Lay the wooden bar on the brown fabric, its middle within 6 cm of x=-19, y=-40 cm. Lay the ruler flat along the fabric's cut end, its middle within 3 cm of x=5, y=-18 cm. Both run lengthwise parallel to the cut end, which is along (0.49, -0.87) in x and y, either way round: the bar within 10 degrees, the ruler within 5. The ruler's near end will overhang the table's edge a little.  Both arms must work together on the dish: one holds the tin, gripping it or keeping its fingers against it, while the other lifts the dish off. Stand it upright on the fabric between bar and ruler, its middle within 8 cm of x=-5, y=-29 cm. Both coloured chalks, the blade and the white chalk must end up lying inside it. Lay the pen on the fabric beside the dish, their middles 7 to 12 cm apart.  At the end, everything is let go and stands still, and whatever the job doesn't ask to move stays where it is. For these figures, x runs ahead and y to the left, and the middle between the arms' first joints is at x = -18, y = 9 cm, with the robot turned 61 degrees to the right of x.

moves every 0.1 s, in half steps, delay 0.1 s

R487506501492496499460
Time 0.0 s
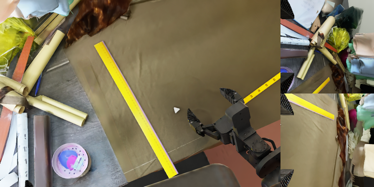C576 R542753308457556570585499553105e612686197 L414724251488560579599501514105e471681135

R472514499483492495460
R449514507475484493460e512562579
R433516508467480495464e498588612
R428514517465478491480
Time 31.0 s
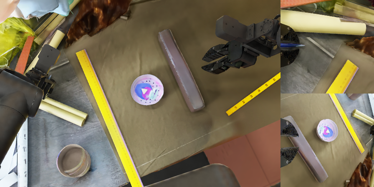C576 R546747330447585498515511598021e635650284 L420787330497594533587519454008e416681242

L499502497500500500493
L507484488500500500493
L515464476500500500493
L520454474
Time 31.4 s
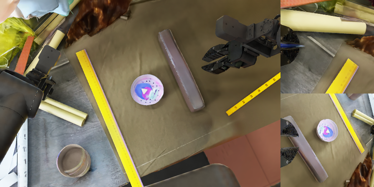C576 R546747330447585498515511598021e635650284 L422785328497594533587519454008e414680241

L520452478
L512470488
L503488499e499506493
Le503510497
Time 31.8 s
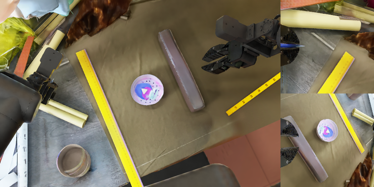C576 R546747330447585498515511598021e635650284 L424778325497594534587520454008e411678237

hold
hold
hold
hold
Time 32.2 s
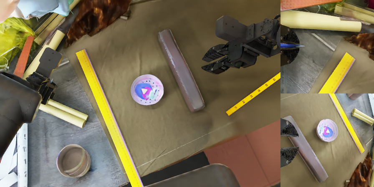C576 R546747330447585498515511598021e635650284 L424778325497594534587519454008e412679237

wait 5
L523498501499498497493
L546494504498494495493
L585488510496492489493
L604486512494492489493
L622488515495492487493
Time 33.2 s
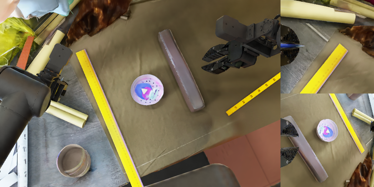C576 R546747330447585498515511598021e635650284 L439776326500595531590513458008e417683241

L624494514495490487493
L629502514495490487493e576542530
L629508514495490487493e582540531
L622518511496492489493
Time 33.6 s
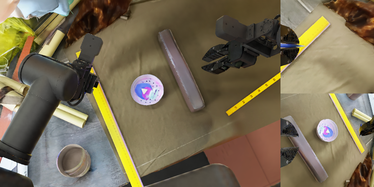C576 R546747330447585498515511598021e635650284 L466776330507596528593504463008e431689248

L610524508495492491493
L576538504496496494493
L547548503
L513544499
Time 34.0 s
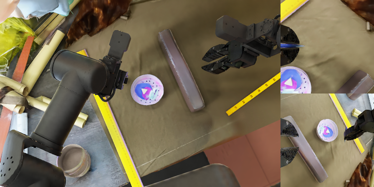C576 R546747330447585498515511598021e635650284 L482782332510596527594500466008e443692252

L506532496
L496516498
L496508498e494494504
Le494492504
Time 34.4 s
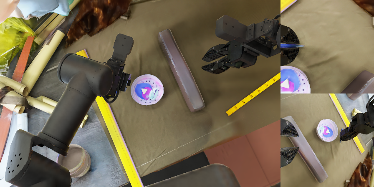C576 R546747330447585498515511598021e635650284 L485786331511596526594499466008e445693253

L488502502
L491502501
L493502501
L494502499
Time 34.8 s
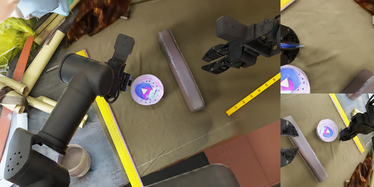C576 R546747330447585498515511598021e635650284 L484786331510596526594500466008e445692253

L497500501
hold
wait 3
L500500500500500500514
L500500500500500500511
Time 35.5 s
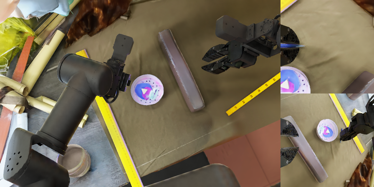C576 R546747330447585498515511598021e635650284 L483787331509596526594500466009e445692253

L500500500500500500509
hold
L500478500
L501458498
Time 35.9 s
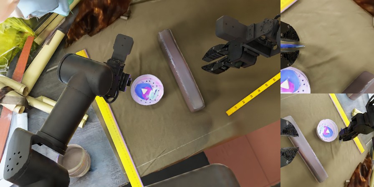C576 R546747330447585498515511598021e635650284 L483785331509596525594500466018e444692253

L496438498
L492430494
L477426477505500498500
L465428459508500497500e423498456
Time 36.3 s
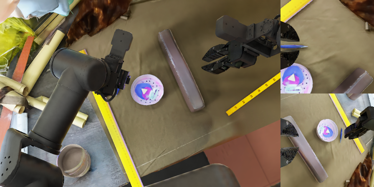C576 R546747330447585498515511598021e635650284 L482771329509596527594500466018e437691249

L447434436508500497500e406496436
L435434429509500499500
L440440427508500497500
L447446432508502497500e419478424
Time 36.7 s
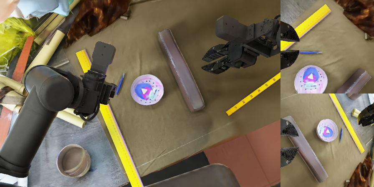C576 R546747330447585498515511598021e635650284 L470758315511594532594500467018e422691237

L458458450507502499500e431468442
L466468464506500501500
L486482481
L494496493
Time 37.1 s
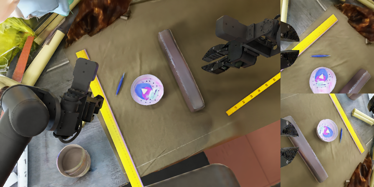C576 R546747330447585498515511598021e635650284 L463752307512593536594500467018e412687228

hold
hold
hold
hold
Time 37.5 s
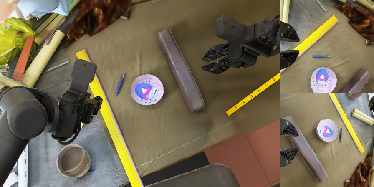C576 R546747330447585498515511598021e635650284 L463752307512593536594500467018e411687227

hold
hold
hold
hold
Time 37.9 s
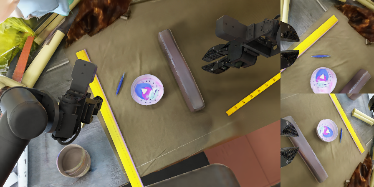C576 R546747330447585498515511598021e635650284 L463752307512593536594500467018e411687227

hold
hold
hold
hold
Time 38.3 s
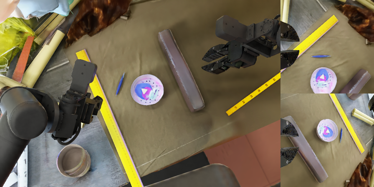C576 R546747330447585498515511598021e635650284 L463752307512593536594500467018e411687227

done
